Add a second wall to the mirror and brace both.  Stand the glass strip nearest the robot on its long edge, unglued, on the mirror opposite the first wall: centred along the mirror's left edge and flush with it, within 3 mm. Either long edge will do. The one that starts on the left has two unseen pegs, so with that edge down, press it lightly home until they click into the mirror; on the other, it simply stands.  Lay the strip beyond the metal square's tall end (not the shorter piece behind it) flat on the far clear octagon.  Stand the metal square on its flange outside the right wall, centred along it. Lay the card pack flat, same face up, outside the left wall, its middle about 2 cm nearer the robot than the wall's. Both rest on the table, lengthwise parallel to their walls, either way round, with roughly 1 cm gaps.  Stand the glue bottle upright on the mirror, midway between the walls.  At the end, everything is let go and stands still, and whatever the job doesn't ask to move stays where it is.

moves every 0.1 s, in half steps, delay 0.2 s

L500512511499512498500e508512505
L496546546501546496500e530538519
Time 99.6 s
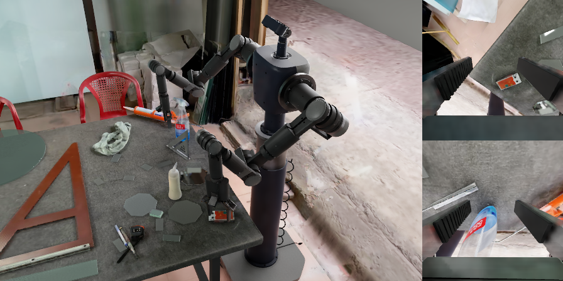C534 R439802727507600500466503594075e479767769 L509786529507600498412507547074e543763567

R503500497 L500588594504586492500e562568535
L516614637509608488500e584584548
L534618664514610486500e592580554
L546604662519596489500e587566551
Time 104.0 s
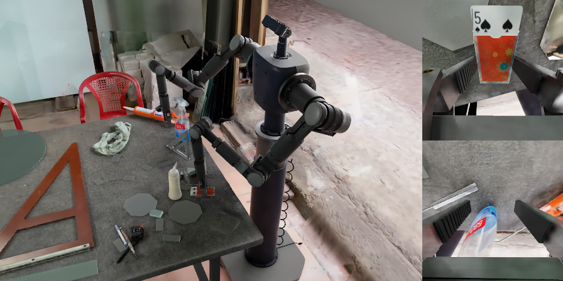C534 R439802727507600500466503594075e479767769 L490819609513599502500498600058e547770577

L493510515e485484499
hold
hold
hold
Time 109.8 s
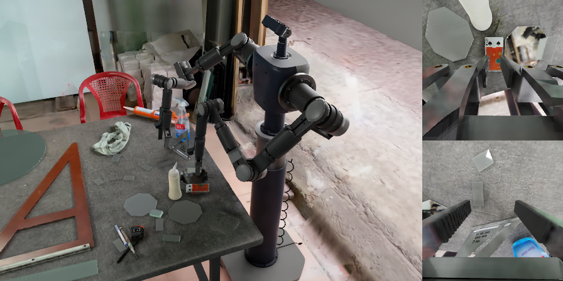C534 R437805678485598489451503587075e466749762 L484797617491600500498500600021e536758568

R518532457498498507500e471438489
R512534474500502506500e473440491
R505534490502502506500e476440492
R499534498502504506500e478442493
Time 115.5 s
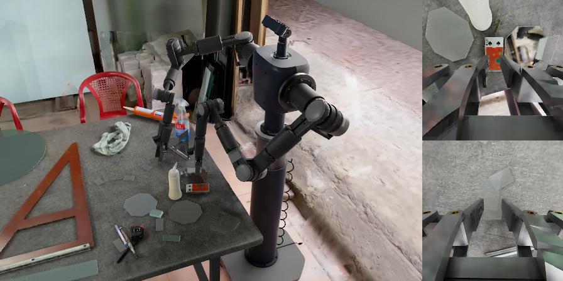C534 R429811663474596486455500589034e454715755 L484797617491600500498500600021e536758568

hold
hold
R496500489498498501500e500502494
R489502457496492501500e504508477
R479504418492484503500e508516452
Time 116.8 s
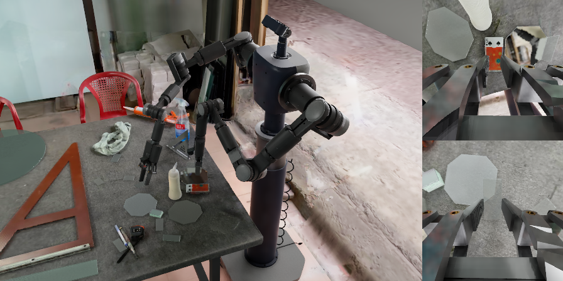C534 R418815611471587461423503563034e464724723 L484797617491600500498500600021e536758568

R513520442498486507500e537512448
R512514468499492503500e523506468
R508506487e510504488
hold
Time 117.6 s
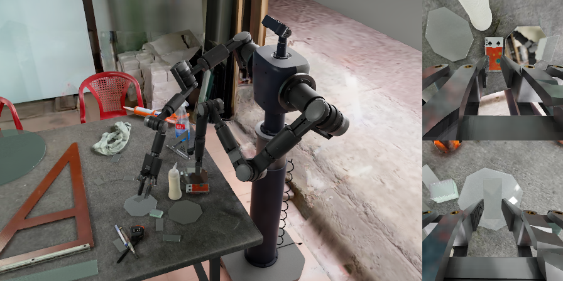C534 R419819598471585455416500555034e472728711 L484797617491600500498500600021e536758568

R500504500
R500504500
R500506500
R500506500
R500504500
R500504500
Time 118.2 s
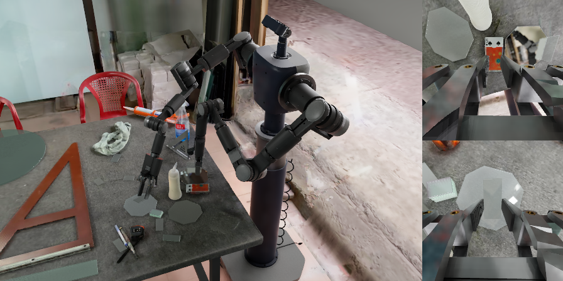C534 R419820598471585456416500555034e472728711 L484797617491600500498500600021e536758568

hold
R500504500
R500504500
R502504499
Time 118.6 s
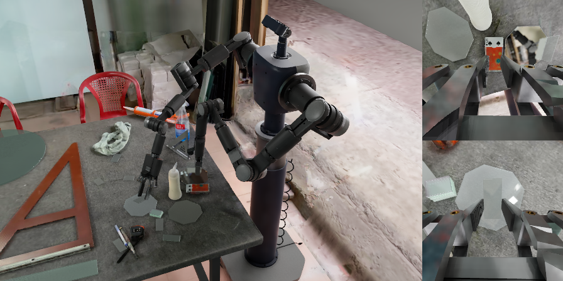C534 R419821598471585456416500555034e472729710 L484797617491600500498500600021e536758568

hold
R500504500
R500504500e506514498
R500504500e508514497
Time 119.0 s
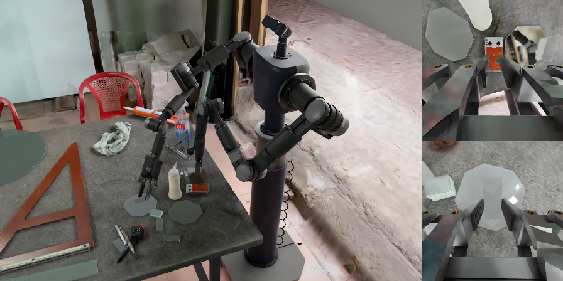C534 R419821598471585456416500555034e473729710 L484797617491600500498500600021e536758568

R502504499
R500504500
R500500500
R500500500
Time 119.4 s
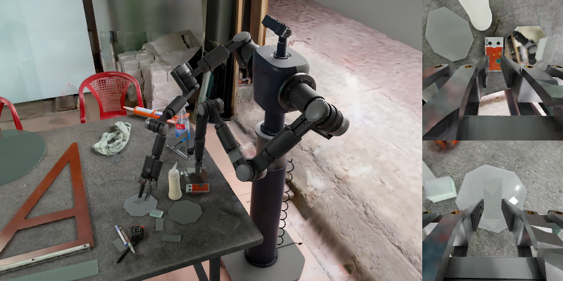C534 R420821597471584455416500555034e474731710 L484797617491600500498500600021e536758568

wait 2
R500500500500500500516
R500500500500500500516
R500502500500500500512
hold
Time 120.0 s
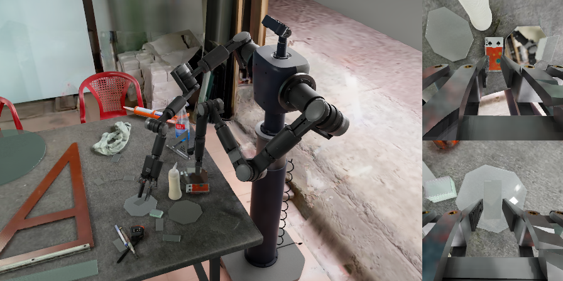C534 R420821597471584455416500555045e474731710 L484797617491600500498500600021e536758568

hold
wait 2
R507470519504492501500
R515442535509484501500
R510436552510480503500
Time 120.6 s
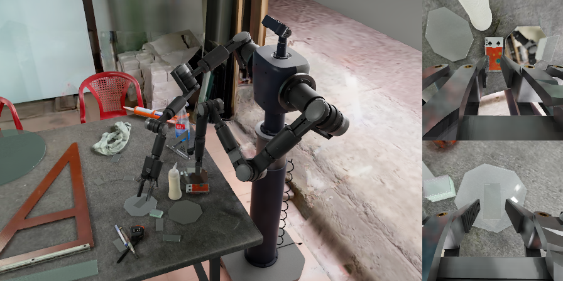C534 R422821599472585456415500552047e472730713 L484797617491600500498500600021e536758568

R513440559511476502500
R503466537507486502500
R493490509
hold
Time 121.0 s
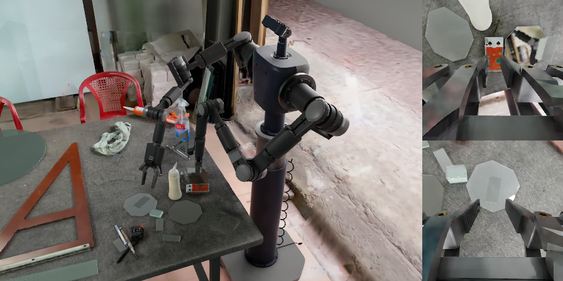C534 R424809608478588458408496540047e465726721 L484797617491600500498500600021e536758568

hold
hold
R500492506501496502500e495494508
R501470521504484505500e483478523
R507446544510468511500e471454543
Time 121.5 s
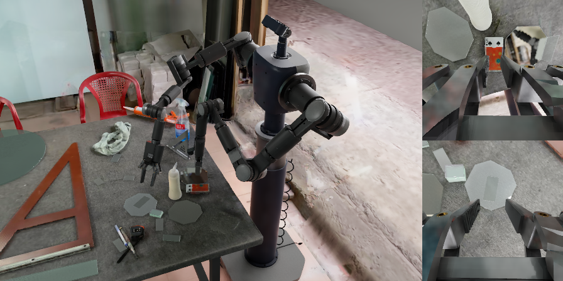C534 R425809609478588458408495539047e463723724 L484797617491600500498500600021e536758568

R512428574516458515500e461432563
R520424608523448517500e458414579
R532428640531442514500e463400592
R546436673535438513500e471390602
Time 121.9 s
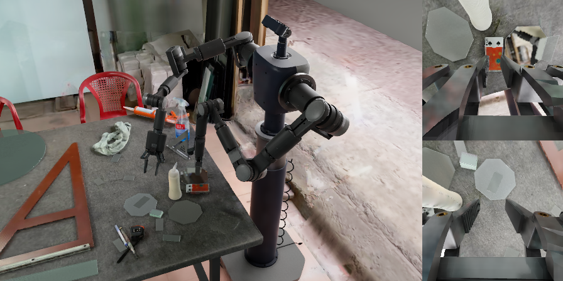C534 R430796623483591463401484506047e457712736 L484797617491600500498500600021e536758568

R556442690535440509500e483390611
R564452705537444502500e495398608
R569460696535452496500e506410598
R563466675530460494500e512426585
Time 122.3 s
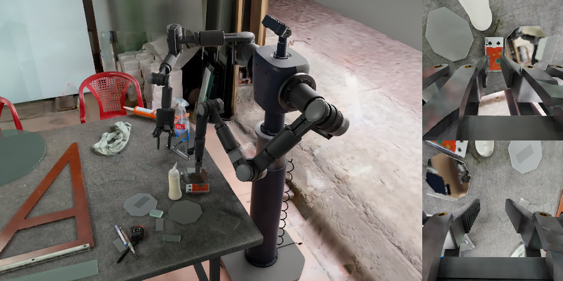C534 R445786662492598483411485456047e453692756 L484797617491600500498500600021e536758568

R551474635523470494500e513446565
R532484582513484495500e511468541
R511492530504494499500e505486519
R500498506
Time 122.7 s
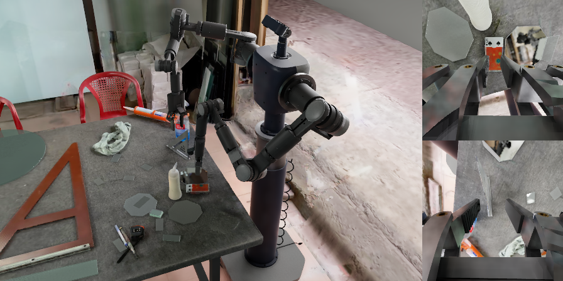C534 R457781691500600500424500435047e455680769 L484797617491600500498500600021e536758568

hold
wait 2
R496546499e494524494
R492634501500496500500e486572486
R503652508502494499500e486584484
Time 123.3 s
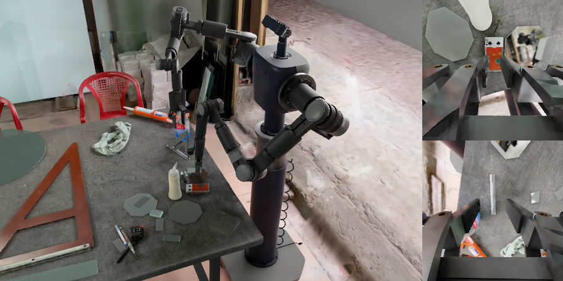C534 R456783691499600499424499435047e454682770 L484797617491600500498500600021e536758568

R514582510e493546492
R510520503
hold
hold
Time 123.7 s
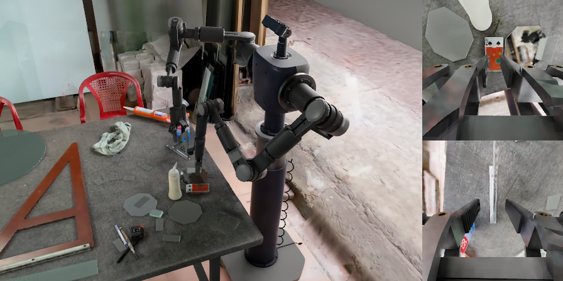C534 R457803693499600501426500433047e453691769 L484797617491600500498500600021e536758568

hold
R500500500500500500460
R500500500500500500460
R500500500500500500465
R500500500500500500485
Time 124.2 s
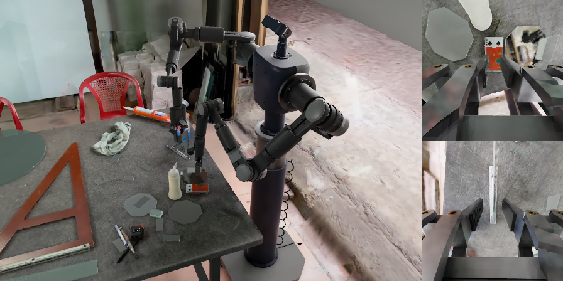C534 R457803693499600501426500433026e453691769 L484797617491600500498500600021e536758568

hold
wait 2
R499482492500512500498
R496462484500524500498
R494464479500528500498
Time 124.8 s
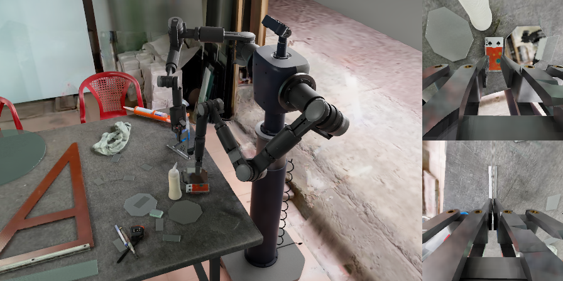C534 R457802692499600500424500435002e453690768 L484797617491600500498500600021e536758568

R496474476498532501498
R496480476498532501498
R496480476500532500498
R497480475500532500498
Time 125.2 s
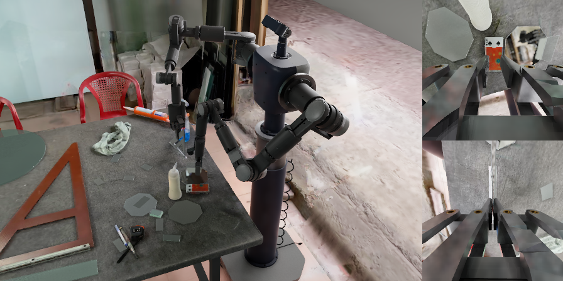C534 R456796688499600500410499456002e453688765 L484797617491600500498500600021e536758568

R497480475500532500498
R496480476500532500498
R496480476500532500498
R499488485500518500498
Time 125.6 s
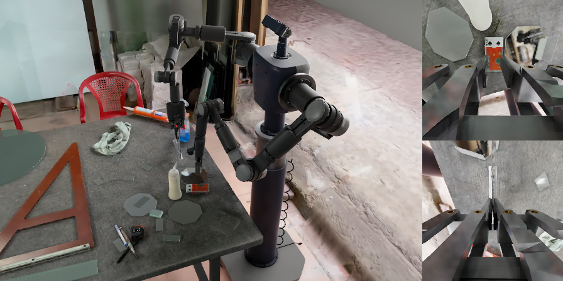C534 R455792683500600500402500480002e453686762 L484797617491600500498500600021e536758568

R501496496
hold
hold
Re500498500
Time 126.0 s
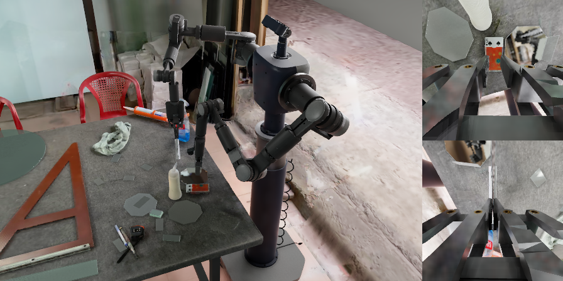C534 R455790681500600500401500488002e453685759 L484797617491600500498500600021e536758568

R501500497500506500498e501498497
R504502494500512500498e500496494
R510504492500516500498e501496491
R511504490500520500498e500494489
R513506489500524500498e502492487
R514508486500528500498e503490484
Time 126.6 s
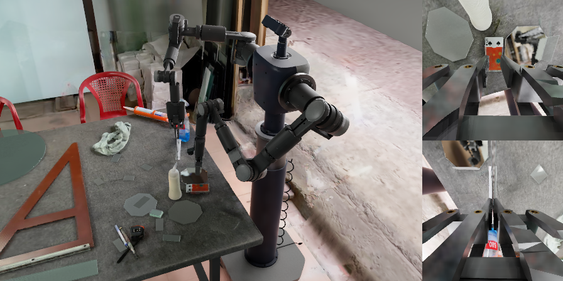C534 R456791680500600500400500499002e453684758 L484797617491600500498500600021e536758568

R514508486500530500498e502490482
R517508488500534500498e504488482
R519508487500536500498e503488480
R519508487500538500499e504488477
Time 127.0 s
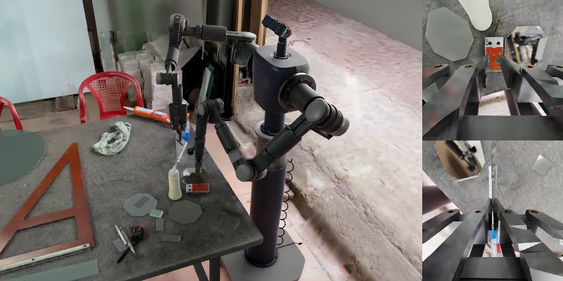C534 R460792677500600500404500526002e454682754 L484797617491600500498500600021e536758568

R518510485502540499499e506486475
R518510485502542499499e507486472
R518510485500544500499e506486475
R517510488500542500498e506486476
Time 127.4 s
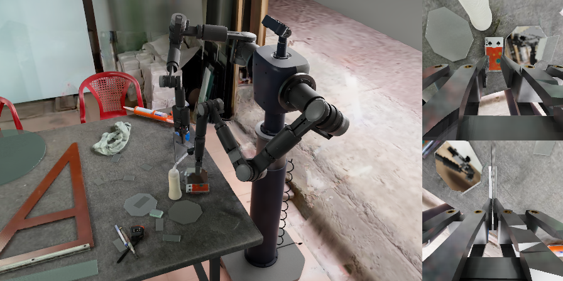C534 R464794674501600500417501556002e455679749 L484797617491600500498500600021e536758568

R517510489502542499499e508486474
R517510489502544499499e508486474
R515510488501542502499e508486476
R512510491501540502499e508486476
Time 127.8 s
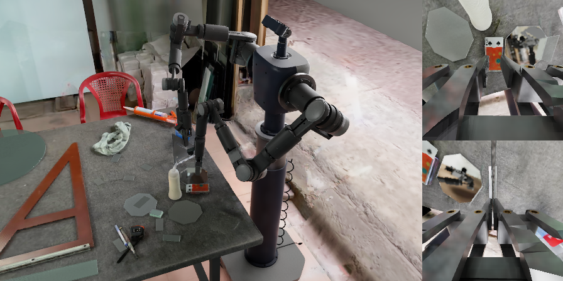C534 R468797671501600500441501581002e456677744 L484797617491600500498500600021e536758568

R512508491503538501499e509488478
R510508492503536501499e509490478
R510508492500534500499e508488482
R507506495501530502499e507488485
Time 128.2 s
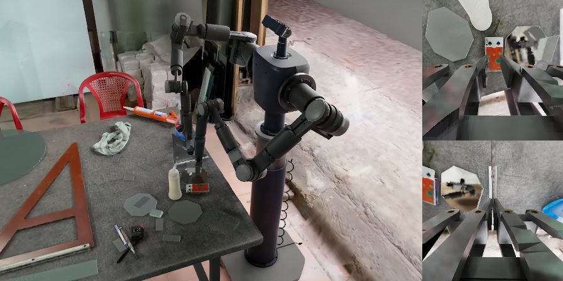C534 R470799669501600500469500595002e458674739 L484797617491600500498500600021e536758568

R505506496501526502499e507490485
R507506495500522500499e506492487
R504504499500518500499e505494490
R503502497501512502499e504496492
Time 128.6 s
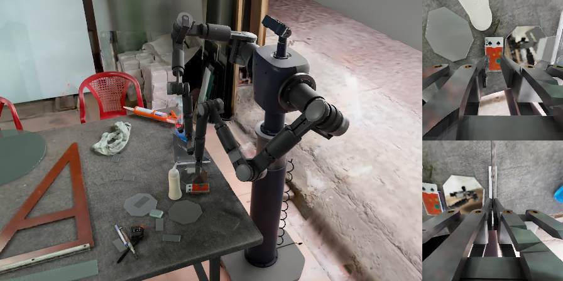C534 R472800668500600500490500600002e459672736 L484797617491600500498500600021e536758568

R502500499501506502499e502498495
Re502498499
hold
hold
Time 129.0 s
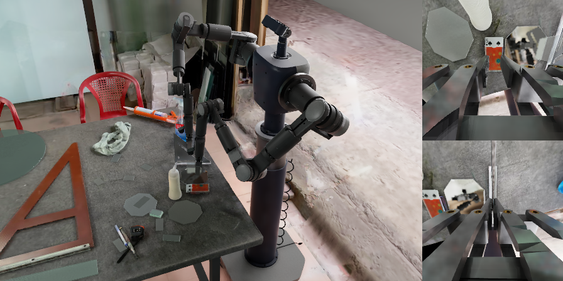C534 R472800667499600500497500600002e460671735 L484797617491600500498500600021e536758568

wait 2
R500502500
R502504499
R504504499
R504504499
R502504499
R504504499
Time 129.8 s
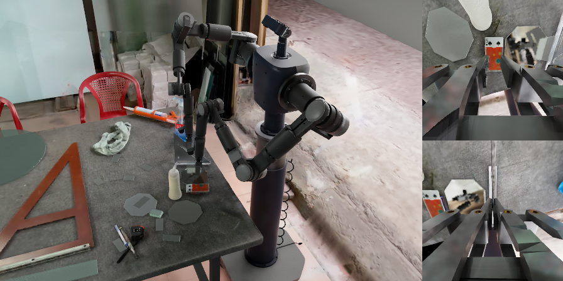C534 R472800667499600500497500600002e460671734 L484797617491600500498500600021e536758568

R504506501
R504504501
R502504499
R502504499
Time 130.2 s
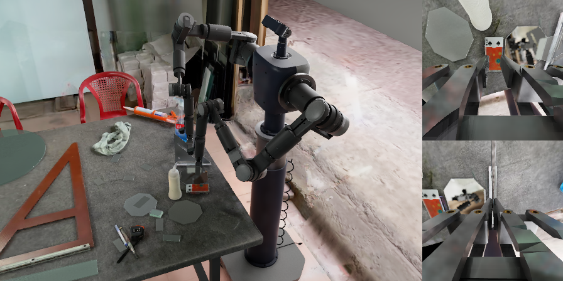C534 R473801667499600500497500600002e460672734 L484797617491600500498500600021e536758568

R504504499
R502504499
R500504500
R501504502
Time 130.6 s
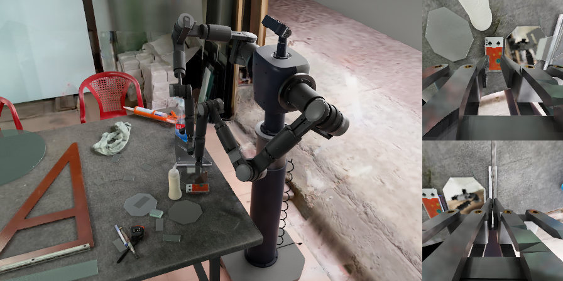C534 R473802667499600500497500600002e460672734 L484797617491600500498500600021e536758568

R500504500
R500504500
R502504499
R502504499e495512504
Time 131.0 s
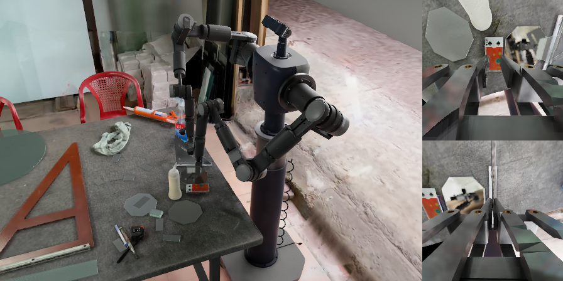C534 R473803667499600500496500600002e460673733 L484797617491600500498500600021e536758568

R500500500
R500500500
hold
hold
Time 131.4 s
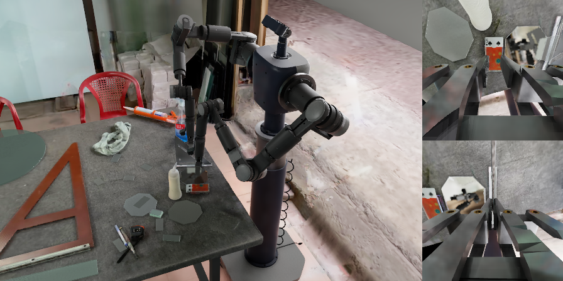C534 R473803667499600500496500600002e460674733 L484797617491600500498500600021e536758568

hold
R500500500501500502528
R500500500501500502528
R500500500500498500523
R500500500500500500506
hold
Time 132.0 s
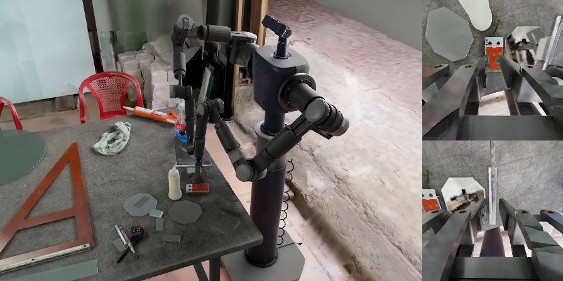C534 R473803667499600500497500600026e460674734 L484797617491600500498500600021e536758568

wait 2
R515456505
R529412509
R534406530498498501512
R535416555498498501512
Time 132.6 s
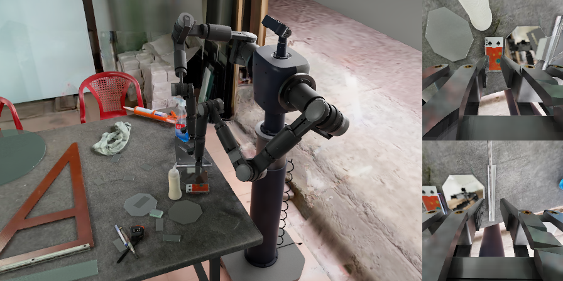C534 R476798668499600500496500600028e461670735 L484797617491600500498500600021e536758568

R537418567500500500517
R539420567500500500511
R517452534499500503507
R501486508
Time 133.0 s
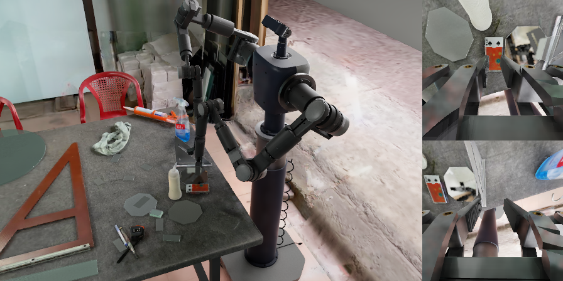C534 R486778681500600500496500600046e464656746 L484797617491600500498500600021e536758568

hold
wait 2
R496506501e496506501
R488526507501500504500e488522496
R476552515505500509500e481540488
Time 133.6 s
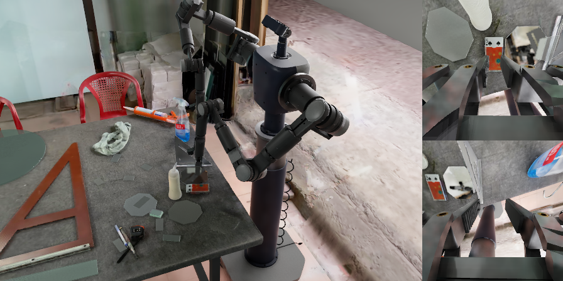C534 R485776683498600500496500600047e465654750 L484797617491600500498500600021e536758568

R471576519506498511500e474558480
R469592520505498513500e468574477
R473600518505496513500e468588477
R479604512503494514500e470596477
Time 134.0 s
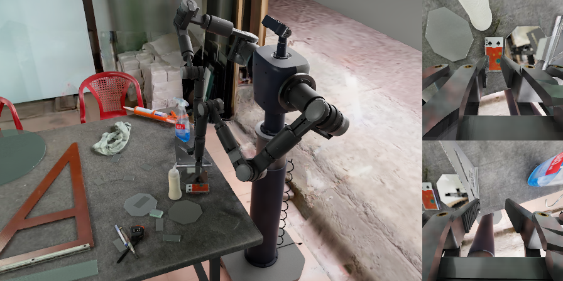C534 R477790685489599502496497600047e461664747 L484797617491600500498500600021e536758568

R486602507498496513500e477598478
R494596502496496512500e483594483
R501584497495496510500e488586483
R509570495496496506500e493576488
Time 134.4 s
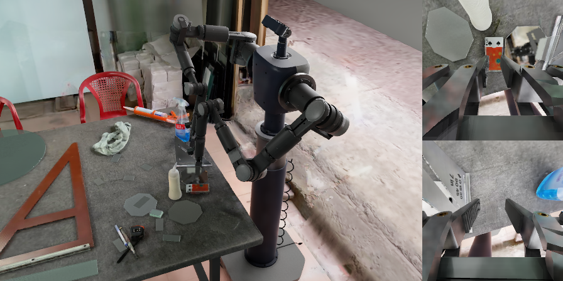C534 R472811686476597501494498600047e456682743 L484797617491600500498500600021e536758568

R511554494495496504500e497558491
R509532497e498536494
R506512500e501516496
R502504499
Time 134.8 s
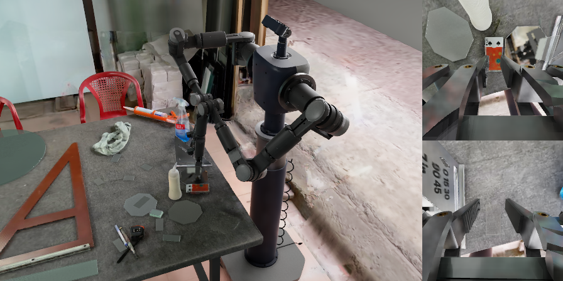C534 R472822685472596497491501600047e454694741 L484797617491600500498500600021e536758568

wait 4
R500504500
R500506500
R500504500
R500504500e502492489
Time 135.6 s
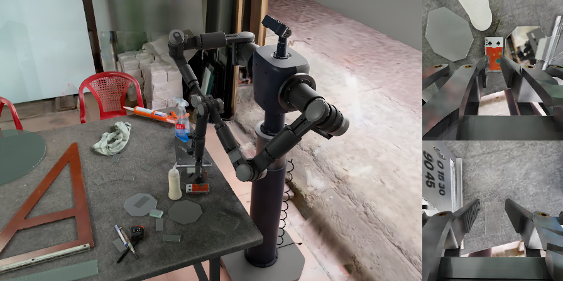C534 R473822685473596497491501600047e454695740 L484797617491600500498500600021e536758568

R500506500e503490486
R498504501
R498504501
hold
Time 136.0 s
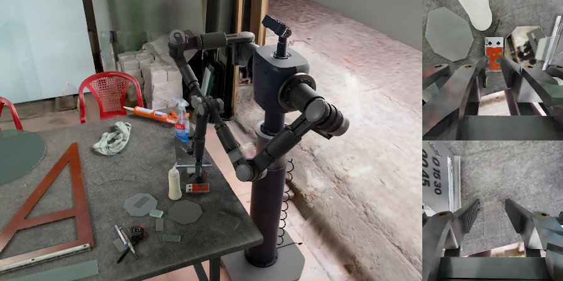C534 R473824685473596497491500600047e455695739 L484797617491600500498500600021e536758568

R500504500
R500504500
R500504500e504492488
R500504500e503490486
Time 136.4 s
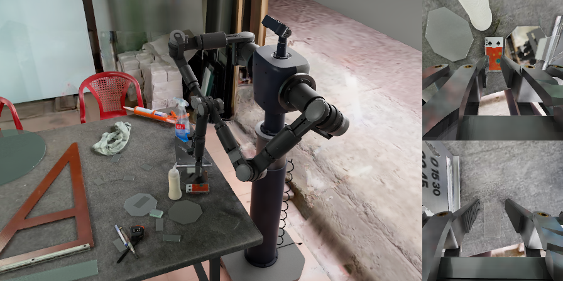C534 R473824685473596497491500600047e455694738 L484797617491600500498500600021e536758568

R498502501
R500502500
R500504500
R498504501
